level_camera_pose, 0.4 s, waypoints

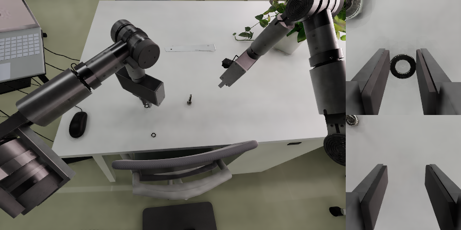R 215 434 423, -20 96 18, 66 0 75, 28. L -77 502 363, 7 99 10, 86 -1 -50, 18. Camera 560, 4 85 53, 100 -5 0
R554609356480596518566500575028 L481626341507599510586499450018

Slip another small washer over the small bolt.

L516620351519596519577497437014
